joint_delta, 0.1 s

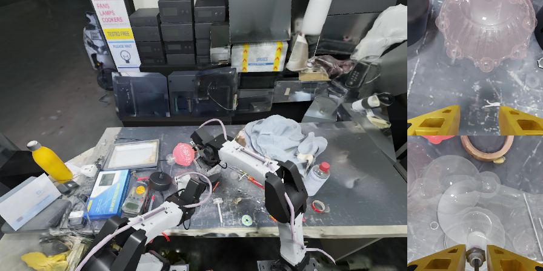R joints 38 113 99 -53 13 0, 390 31 155, 43 7 -90, 53 -82 19, 14. L joints -33 76 30 -12 -26 -34, 284 137 67, 64 12 -76, 17 -99 -1, 28. Camera -114 49 842, 70 0 -71, -3 -100 -3

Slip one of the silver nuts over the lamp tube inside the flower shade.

R500498498504497501515 L500500500500500500499
